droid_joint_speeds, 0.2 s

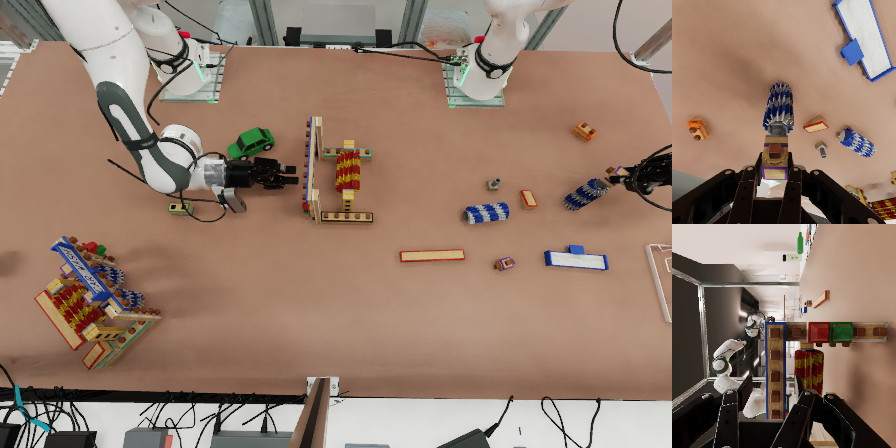R joints 18 32 3 -128 108 99 -72, 445 -91 175, 1 100 -1, 0 -1 -100, 57. L joints 12 27 24 -99 -14 91 -3, 438 772 185, -37 -36 -86, 69 -72 0, 32. Camera 839 24 935, -32 0 -95, -1 100 0

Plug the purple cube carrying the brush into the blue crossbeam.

[0.00, 0.00, 0.00, 0.00, 0.00, 0.00, 0.00, 0.35, 0.00, 0.00, 0.00, 0.00, 0.00, 0.00, 0.00, 1.00]
